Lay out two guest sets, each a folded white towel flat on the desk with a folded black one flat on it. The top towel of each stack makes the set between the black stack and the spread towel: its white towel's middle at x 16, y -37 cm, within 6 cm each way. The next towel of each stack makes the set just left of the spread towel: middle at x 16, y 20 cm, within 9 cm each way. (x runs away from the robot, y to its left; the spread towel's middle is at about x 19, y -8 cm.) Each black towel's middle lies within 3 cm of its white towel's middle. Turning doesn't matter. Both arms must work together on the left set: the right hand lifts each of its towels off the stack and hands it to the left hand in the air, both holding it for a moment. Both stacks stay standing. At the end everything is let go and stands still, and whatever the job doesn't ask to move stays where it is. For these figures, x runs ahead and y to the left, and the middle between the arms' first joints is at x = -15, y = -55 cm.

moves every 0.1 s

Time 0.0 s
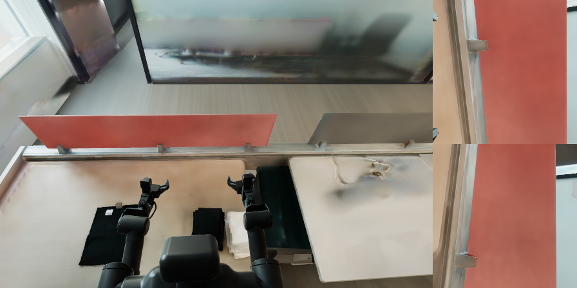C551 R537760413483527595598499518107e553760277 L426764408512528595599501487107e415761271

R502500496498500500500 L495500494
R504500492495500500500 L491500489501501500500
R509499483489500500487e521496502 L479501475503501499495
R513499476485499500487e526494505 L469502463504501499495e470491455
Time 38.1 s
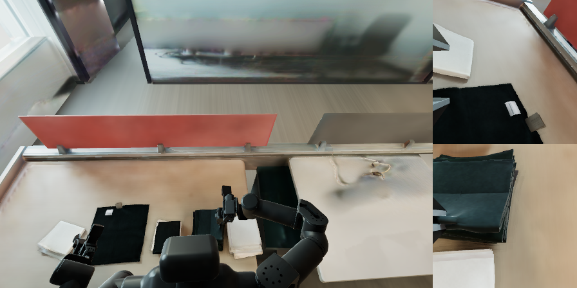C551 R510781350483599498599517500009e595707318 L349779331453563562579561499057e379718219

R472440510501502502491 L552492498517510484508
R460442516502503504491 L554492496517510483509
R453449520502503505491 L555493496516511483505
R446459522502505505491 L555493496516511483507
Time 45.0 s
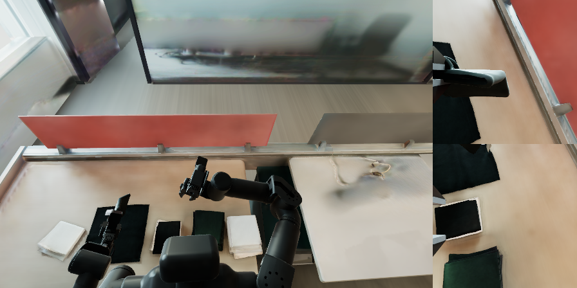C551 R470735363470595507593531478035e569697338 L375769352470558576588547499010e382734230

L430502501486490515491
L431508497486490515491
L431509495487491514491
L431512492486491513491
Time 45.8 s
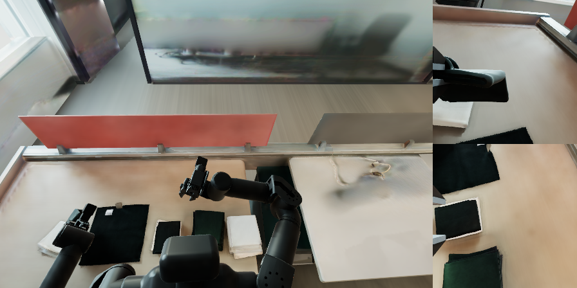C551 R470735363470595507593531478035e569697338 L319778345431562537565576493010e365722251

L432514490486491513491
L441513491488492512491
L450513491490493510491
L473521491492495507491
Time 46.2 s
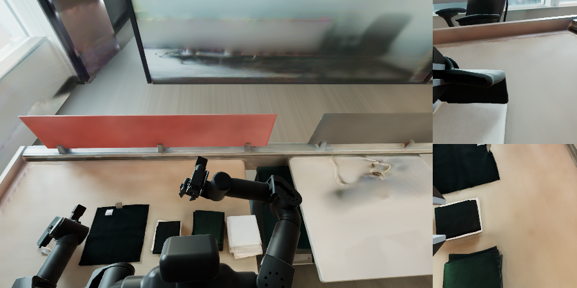C551 R470735363470595507593531478035e569697338 L299783341420557521555582487010e362719262

L492527491495497505491
L511534491497498502491
L520537489
L526541487498499497491e511518497
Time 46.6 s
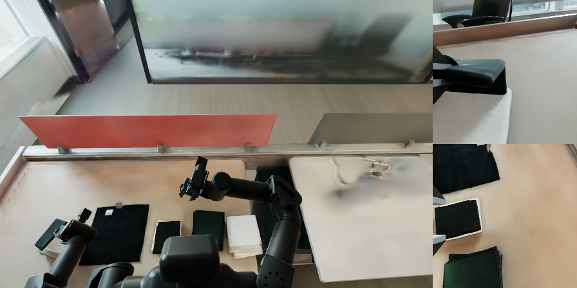C551 R470735363470595507593531478035e569697338 L301794339416551517549586485012e366727265

L527541486499499497490e511517496
L520533488499499497490
L513520493
L504508496499500500514
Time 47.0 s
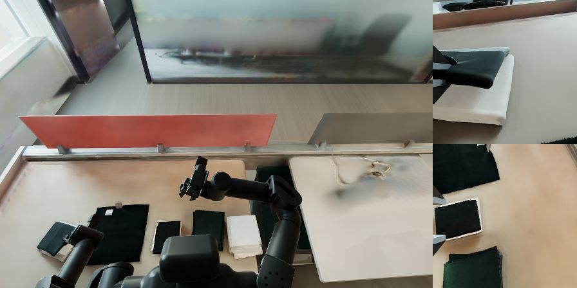C551 R470735363470595507593531478035e569697338 L309805335418554516552584484012e369732264

L501504498499500500514
L498500499500500501511
L498499499
L498500499
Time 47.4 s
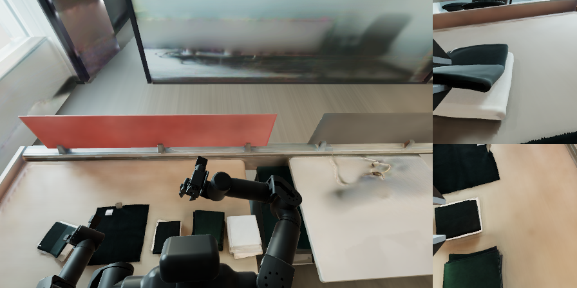C551 R470735363470595507593531478035e569697338 L309806335417554516552584484023e370732264

L499501498
hold
hold
hold
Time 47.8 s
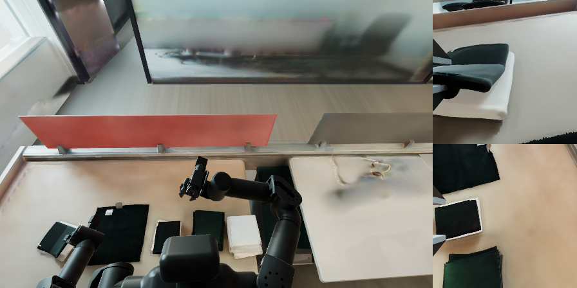C551 R470735363470595507593531478035e569697338 L309806335417554516552584484023e370732264

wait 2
L506499498
L513499496
L525497493501501498500
L532494491501501497500
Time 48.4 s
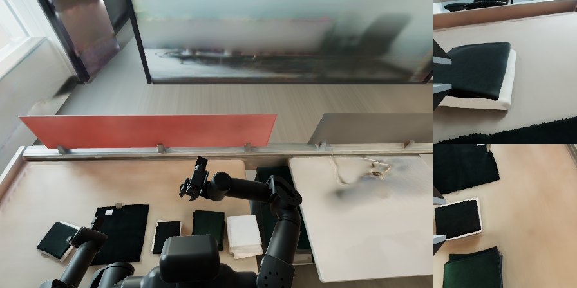C551 R470735363470595507593531478035e569697338 L315805333418554516552584484023e371733259

L532482491505503494510
L529471492510506491510
L527457490513508489519
L529451488514510487514
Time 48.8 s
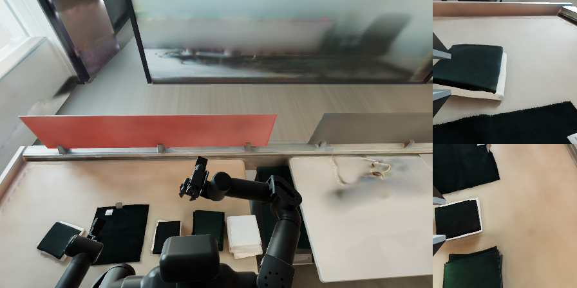C551 R470735363470595507593531478035e569697338 L326795330426560529561579491037e370729245

L525454489513509488517e499463446
L521461488511507490511e505468454
L513474491507505494509
L509484494504503496500
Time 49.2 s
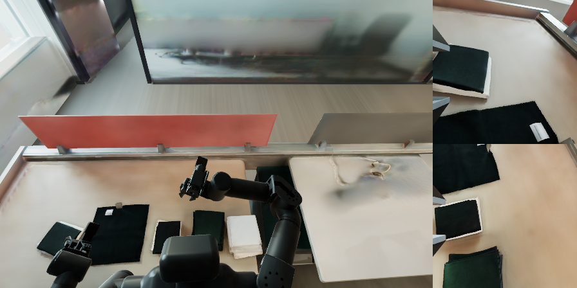C551 R470735363470595507593531478035e569697338 L335779327439563547571571497054e372717227

L505493498501502498500
L503497500
L502500501
L502500501
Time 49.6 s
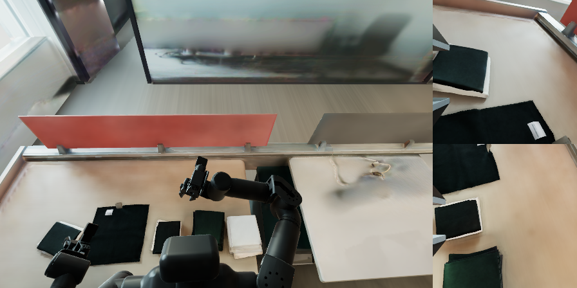C551 R470735363470595507593531478035e569697338 L336777326440564548572570496056e373715225

L502500501
L502500501
L502500501
hold
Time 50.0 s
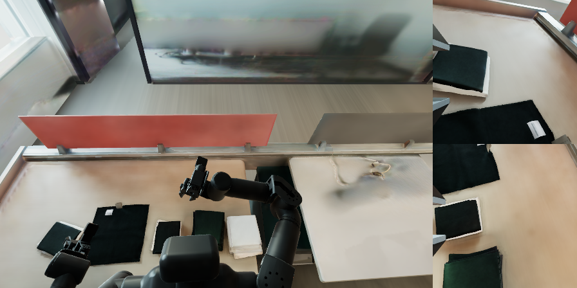C551 R470735363470595507593531478035e569697338 L336777327440564549572570496056e373715225

hold
hold
hold
hold
